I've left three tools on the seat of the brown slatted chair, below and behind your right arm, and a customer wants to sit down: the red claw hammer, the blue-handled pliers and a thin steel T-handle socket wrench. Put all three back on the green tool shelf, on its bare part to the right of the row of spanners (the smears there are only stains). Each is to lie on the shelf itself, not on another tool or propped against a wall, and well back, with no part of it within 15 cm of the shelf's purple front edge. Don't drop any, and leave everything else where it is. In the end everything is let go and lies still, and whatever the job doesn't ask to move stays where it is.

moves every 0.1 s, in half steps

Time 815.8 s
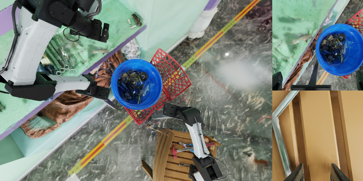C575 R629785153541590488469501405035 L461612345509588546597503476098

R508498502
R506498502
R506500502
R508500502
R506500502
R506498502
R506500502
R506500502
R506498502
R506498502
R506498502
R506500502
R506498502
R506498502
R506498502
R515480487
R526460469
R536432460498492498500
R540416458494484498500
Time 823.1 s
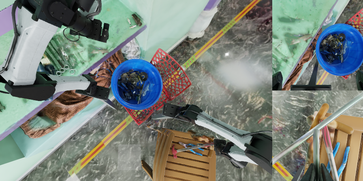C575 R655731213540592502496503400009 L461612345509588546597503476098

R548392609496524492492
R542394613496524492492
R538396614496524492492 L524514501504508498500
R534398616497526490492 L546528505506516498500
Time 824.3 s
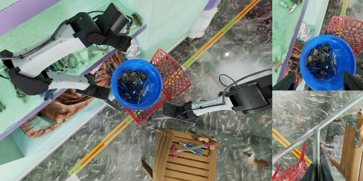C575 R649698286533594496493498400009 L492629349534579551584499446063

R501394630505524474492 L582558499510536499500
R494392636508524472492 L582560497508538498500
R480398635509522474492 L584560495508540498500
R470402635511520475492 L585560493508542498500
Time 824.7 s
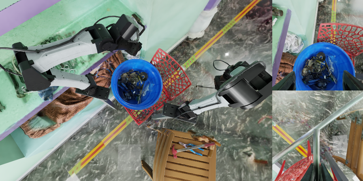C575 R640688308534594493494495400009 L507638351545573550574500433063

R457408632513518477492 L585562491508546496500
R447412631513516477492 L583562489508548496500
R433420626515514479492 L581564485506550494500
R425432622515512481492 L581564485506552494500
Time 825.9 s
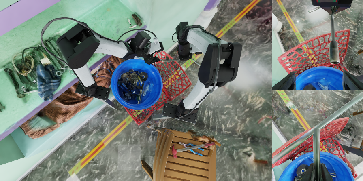C575 R581674351540592503514497401009 L541668352581557517520500402063

R440470533515500491492 L533542492500516496500
R452470529514500493492 L530530496500512496500
R478470527514504493492 L524510497500508496500
R497470524512506493492 L520494499502506496500
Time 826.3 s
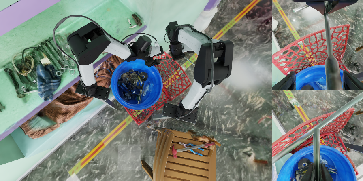C575 R572674353540592505518498402009 L543675352580558513518499402063

R509470523512506493492 L520482501504506494500
R511472521512506493492 L520480501504506492500
R511472521512506493492 L520480501504506494500
R511472521512506493492 L520482501502506494500
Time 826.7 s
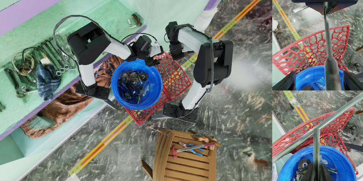C575 R572674353540592505518498402009 L543675352580558514518499402063

R511472521512506493492 L520482501502506494500
R511472521510506493492 L518484501502506494500
R511472521510506493492 L518484499502506494500
R511472523512504493492 L516486499502506494500
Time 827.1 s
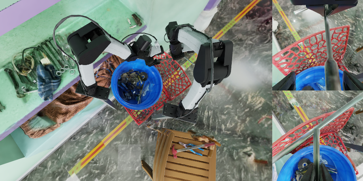C575 R572674353540592505517498402009 L543675352581558514517499402063

R511472523512504493492 L516486499502506494500
R511472521512504493492 L516486499502506494500
R511472521512504493492 L516486499502506494500
R511472521512504493492 L516486499502506494500
R511472521510504493492 L516488501502506496500
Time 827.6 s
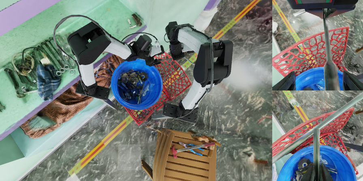C575 R572674353540592505517498402009 L544674352582556513516499401063

R511472519510504493492 L510490501
R509474519510504495492 L506494498
R507476516510504495492
R507478516510504495492
R507476516510504495492
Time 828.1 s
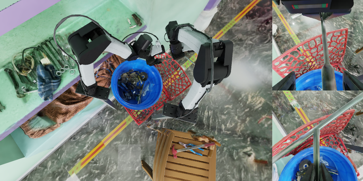C575 R573674353541591506517499401009 L545673352582555512515500401063

R507478514510504495492
R505478514508504496492
R505478514508504496492
R505478516508504496492
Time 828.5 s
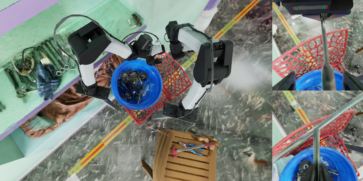C575 R573673354541591506517499401009 L545673352582555512515500401063

R505478514508504496492
R505478514508504496492
R505480514508504496492
R505480514508504496492
R505480512508504496492 L502504492
R505480514508504496492 L503506484
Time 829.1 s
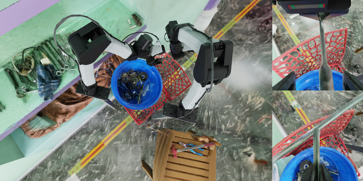C575 R573673354541591506517499401009 L546673352582556512514500401063

R505480512508504496492 L501506486500498500460
R505480512508504496492 L496506494500496500460
R505480512508504496492 L492508502500494502460
R505480514508504496492 L490510503500494502476
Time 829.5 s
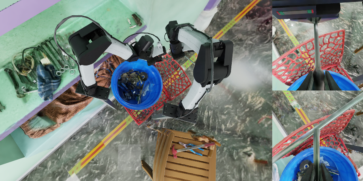C575 R573673354541591506516499401009 L547672350583555511512500401016

R505480514508502496492 L490510503498494502484
R505480514508502496492 L490510503498494502484
R505482512508502496492 L490512503498494502484
R505482512508502496492 L490510501498494502490
R505480512508502496492 L490510503498494502490
R505482512506502496515 L490510503498494502490
R505482512508502496515 L490510503498494502490
R505482512508502496512 L490510503498494502490
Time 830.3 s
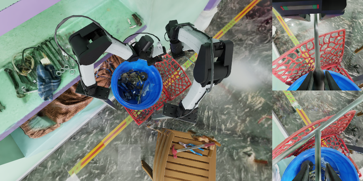C575 R573673354542591507516500401022 L547673350583555511513500401016

R504486508506502498500 L490508501
R504486506 L492504502
R504486506 L496500502
R520458503504508498500 L469510508500494498490
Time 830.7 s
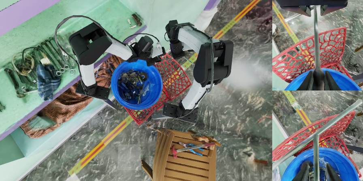C575 R573672354542590506516499401023 L546674350582556512514500401016

R536430500504514498500 L441524513500488496490
R582428497508530500500 L398524524500480496490
R627438491512546503500 L371508541500470492490
R654460473512558503500 L363482552505464486490
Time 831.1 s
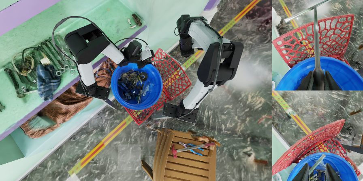C575 R588665352543590498500498400023 L528683352579558520525499403016

R652476463510560505500 L369462557509464482490
R641490448510558507500 L369462555509466484490
R636498440510558507500 L367466551507466486490
R626506427510558509500 L369468547509468486490
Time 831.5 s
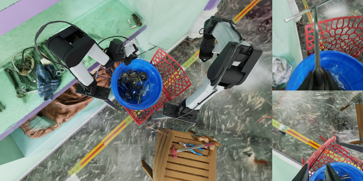C575 R614665344539591486467500406023 L504681362575553540548499412016

R621514417510560509500 L371466545511470485490
R610524404509560511500 L371468543513472487490
R602530394507560510500 L371470541513474489490
R591534385507560510500 L374468539515476489490
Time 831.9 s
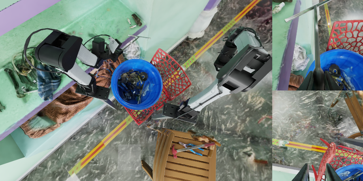C575 R635668328530593478437502422023 L479679371565549558567498426016

R585536383509560511500 L376468539517478491490
R573540376509560511500 L378470535516478493490
R565544371509560513500 L380470535514478495490
R552550365509560513500 L380472535514478495490
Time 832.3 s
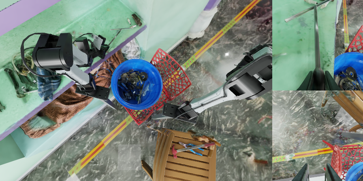C575 R651672308519595475414504449023 L455678378552546572582497443016

R546554364509562513500 L377466543516476497490
R530558359511560515500 L375464553518474499490
R522558359511560513500 L373468553514472501490
R508558358513560511500 L373476551510468501490
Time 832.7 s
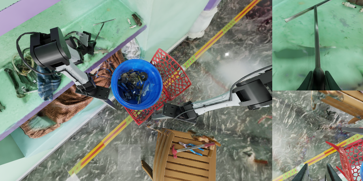C575 R660679283508596475402503481023 L432676385536543583592498461016

R500558360513560511500 L371478551508462502490
R486558359515562511500 L383488545500454502490
R478560361516562509500 L389492544496444504490
R466560364516562507500 L408500535490442503490
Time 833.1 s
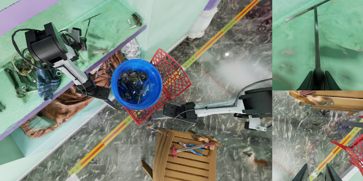C575 R661685261499598479401502512023 L417676390519545587598499479016

R457562367516560505500 L422508528488442501490
R445562371518560505500 L441514519488448501490
R435564374518560505500 L459520516488454499490
R425566382518560503500 L467518512494466500490
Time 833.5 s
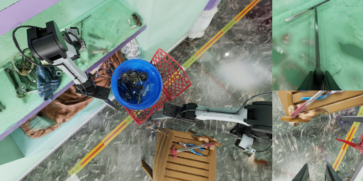C575 R655695232494599487413501548023 L409682392495554584600499506016

R418568389518560501500 L471514512498474502490
R408570399518560501500 L475500513502482502490
R401572404518560499500 L481498509502486500490
R395578414516558499528 L484496507502490500490
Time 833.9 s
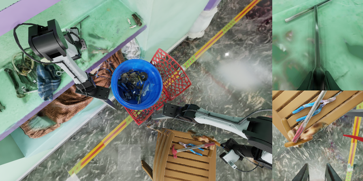C575 R642704211493600494434500575030 L408683393491554584599500511016

R390582422516558497528 L484496505502490500490
R388592434516556497514 L486496505500492500490
R387600444516554497500 L486496505500492500490
R392616460516550497500 L486496505502492500490
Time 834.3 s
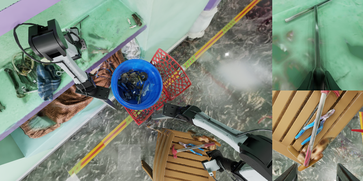C575 R625719194495600499460499592050 L407683393490554583599500512016

R397628472516546495500 L486496505502492500490
R418634491516536495500 L488496505502492500490
R438632502514528495500 L488496503500492500490
R468616504510518495500 L488496503500492500490
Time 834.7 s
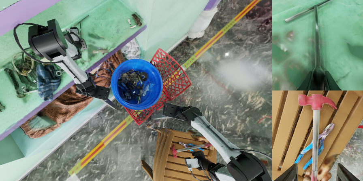C575 R611741191496600506478494597050 L407683393490554583599500512016

R484600501506514492500 L488496505502492500490
R494580502504510494500 L488496505502492498490
R496566504504508494500 L488496503502492498490
R498540506502506496500 L488496503502494498490
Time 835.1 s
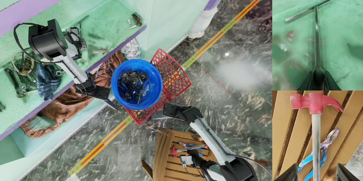C575 R609754191497600507481493598050 L407683393490554583599500512016

R498520504502506496500 L488496503500494500490
R498508502502506496500 L488496503500494500490
R500506502502504496500 L488496503502494500490
R498506502502504496500 L488496503502494500490
R498506502502504496500 L488496503500494500490
R498506504502504496500 L488496503500494500490
R498506504504504496500 L488496505502494500490
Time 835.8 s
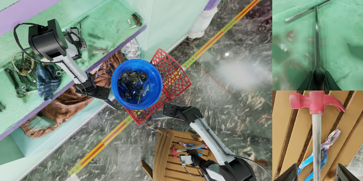C575 R610755191497600506481494598050 L407683393490554583599500512016

R498506504504504496500 L488496503502494500490
R498506504502504496500 L488496503500494500490
R498506504502504496500 L488496503500494500490
R496506508504504496500 L488496503502494500490
R496506508504504496500 L488496503502494500490
R496506508504504496500 L488496503500494500490
R496506508504504498500 L488496503500494500490
R496506508504504498500 L488496503502494500490
R496506508504504498500 L488496503502494500490
R498506506 L488496503500494500490
R498506506 L488496503500494500490
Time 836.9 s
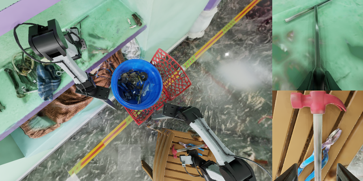C575 R610755190498600506481494598050 L407683393490554583599500513016

R498506506 L488496503502494500490
R498506504 L488496503502494500490
R498506506 L488496503500494500490
R498506504 L488496503500494500490
R498506506 L488496503502494500490
R498506504 L488496503502494500490
R500532508502504498496 L488498503500494500490
R501560510 L488500503500494500490
R501588516 L488502503502494500490
R501598520506504498500 L488502503502494500490
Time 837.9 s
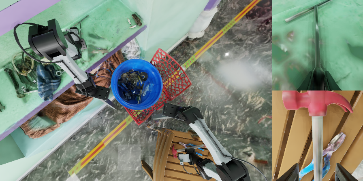C575 R609763191498600506482494598047 L407683393489554584599500513016

R503590516 L488502503500494498526
R503578512 L490502501500494498526
R506558508 L490500501500494500519
R506544504 L490500501
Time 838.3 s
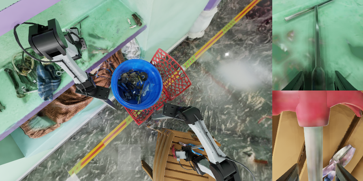C575 R609778193498600508483492598047 L407684393489554584599499513041

R506526504 L490498501
R506514504 L490498501
R504506504 L490498501
R504504504 L492498502
R504504506 L492498504
R504504506 L490498501
R504504506 L490498501
R504506506 L492498504
R504504506 L490498503
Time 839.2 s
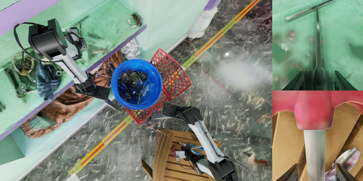C575 R609780193498600507483492598047 L407684393489554583599500514041

R504504506 L490498501
R502504506 L492498504
R502504506 L490498501
R502504506 L490498501
R502504506 L492498504
R502504506 L492498502
R502504506 L490498501
R502502504 L490498501
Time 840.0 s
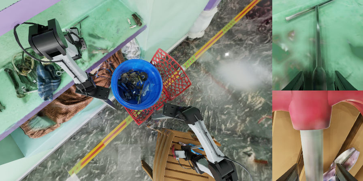C575 R609780193499600508484492598047 L407684393489554583599500514041

L492498504
L492498504
L490498503
L492498502
L492498504
L492498504
L492498502
L492498502
R500500498498498500460 L492498504
R500500498498498500460 L492498504
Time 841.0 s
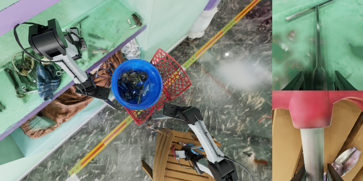C575 R610781193499600507484493598022 L407684393489554583599500514041

R498500502500498502476 L492498504
R498500504502500502482 L492498504
R498500504502500502482 L492498502
R500500500500500500482 L492498502
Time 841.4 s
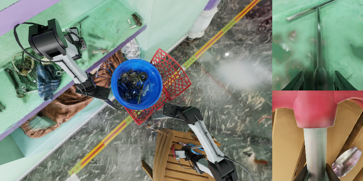C575 R610781193499600507484493598020 L406684393488554583599500514041

R504466492 L496484494504502500500
R511432487500498500490 L499466484510508499500
R531378482498490500490 L510450472512518501500
R556332467494484498490 L524442461514526503500
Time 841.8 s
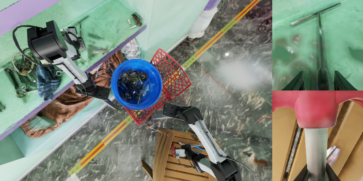C575 R608774198494599513483486598020 L406679392490551586599499512041

R593312457488472491490 L545444450512536507500
R614310460485464487490 L559448445508542508500
R616326497487454487490 L575454444505542510500
R606344532493448490490 L587456449507540512500
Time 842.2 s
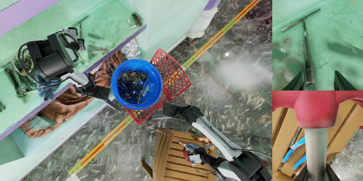C575 R624748197494600508465491593020 L414671384503549587600500496041

R599362564496444494490 L597466451503536512500
R596372574496442492490 L603474452501534512500
R598378578495440490490 L601478456501530512500
R598380582493438488490 L595484455501524512500
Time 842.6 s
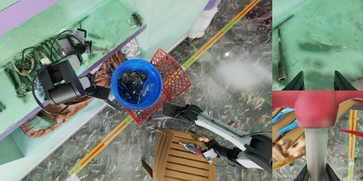C575 R636734211491599507442489580020 L428666378515549586598504480041

R591386591495438488490 L591490457499518512500
R582392601495436490490 L587492457497514512500
R572398608497434490490 L580494458495510510500
R566400614497434488490 L574496462496506508500
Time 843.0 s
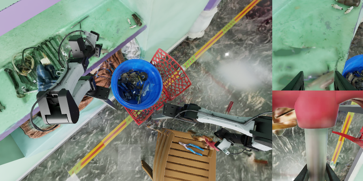C575 R649720233490599503415490552020 L449662370527551582592510463041

R555402619497434488490 L570494466496502508500
R549404621499434488490 L570490468498500508500
R539406626499432488490 L568480472500498508500
R531410628501432488490 L565468480504496506500
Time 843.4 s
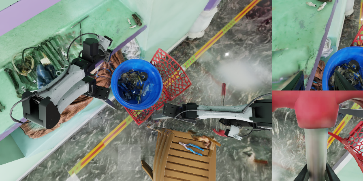C575 R654710255490599500402490519020 L466662362534556576586513451041

R527408630501432486490 L565464484506494504500
R521406631501432486490 L567470482504494506500
R517406633503432484490 L567476480502494506525
R516404635505432484490 L567474482502496506525
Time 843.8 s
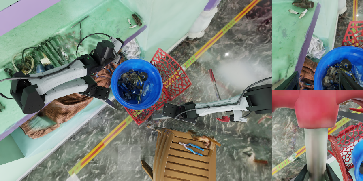C575 R652702278488599496402488482020 L482659357537558573582517445059

R512402635507432482490 L569472482504496504512
R504402638507432480490 L575472482504498504500
R490404638509432482490 L577474480504500504500
R480406637509432482490 L579472480504502504500
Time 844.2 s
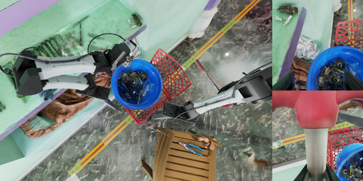C575 R647694301491599493415489448020 L497657352539560570577520440065

R468410634511432485490 L579472478504504504500
R460410634513432485490 L581474477502506504500
R447412631513432487490 L585476477502506504500
R439414629515432487490 L587478477502508504500
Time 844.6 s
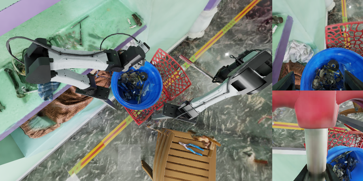C575 R635688322494599491440489421020 L513654346541562567572523434065

R427416622515434487490 L587482477504510506500
R419418618517434489490 L587484477504512508500
R408420611517434491490 L587492481503518510500
R400422607517434491490 L587498485503522512500
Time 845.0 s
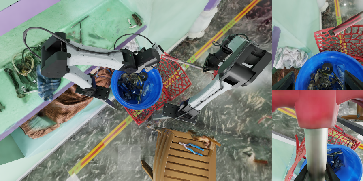C575 R617683339498600490471490405020 L528653343544564563565526429065

R388426596516434493490 L574512496503526516500
R383428588516434493490 L566526500503530516500
R376434575516436495490 L551540511503532516500
R372436569516438497490 L543548520503532516500
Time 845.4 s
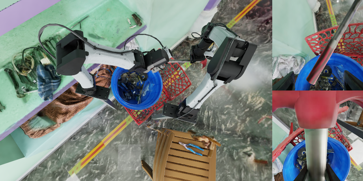C575 R598680350502600492502492400020 L539657342547566558555530422065

R377440555516442499490 L528550528503524514500
R381444547516446499490 L522548529503518510500
R396450534514454501490 L517542527502512508500
R408454527512458501490 L511542525502510508500
